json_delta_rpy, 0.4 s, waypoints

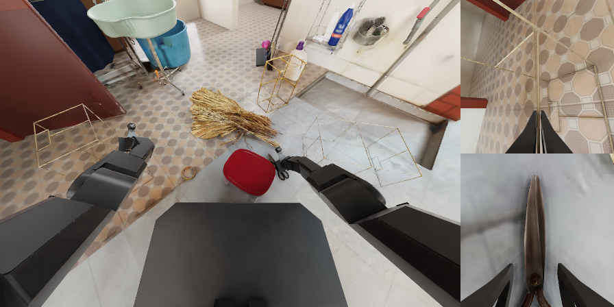R 569 -268 17, 37 18 -91, 44 -90 0, 45. L 588 591 204, 19 86 -47, 43 -50 -75, 4. Base. Camera 218 26 773, 50 1 -87, 0 -100 -1

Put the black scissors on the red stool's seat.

{"right": {"position": {"x": 0.0, "y": 0.0, "z": -2.0}, "rotation": {"roll": 0.0, "pitch": 0.0, "yaw": -0.2}, "grip": 0.46}, "left": {"position": {"x": -1.6, "y": -0.3, "z": -2.0}, "rotation": {"roll": 0.1, "pitch": -0.3, "yaw": -1.0}, "grip": 0.00}}
